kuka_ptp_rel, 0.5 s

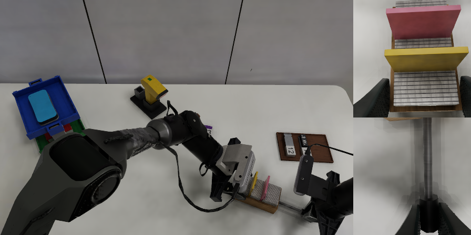R joints -6 90 -25 23 26 -92, 205 -295 21, 8 16 -98, 90 -43 1, 14. L joints -42 138 -97 -57 52 107, 273 -147 39, -29 -65 -71, -92 40 0, 56. Camera -2 20 688, 59 -1 -80, -2 -100 0

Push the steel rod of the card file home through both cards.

R: PTP_REL {A1 3.49, A2 0.53, A3 -0.84, A4 -0.58, A5 -0.34, A6 3.98}
R: GRIP(0.0)
L: PTP_REL {A1 -0.01, A2 -0.15, A3 0.15, A4 0.00, A5 0.01, A6 0.01}
L: GRIP(15.1)
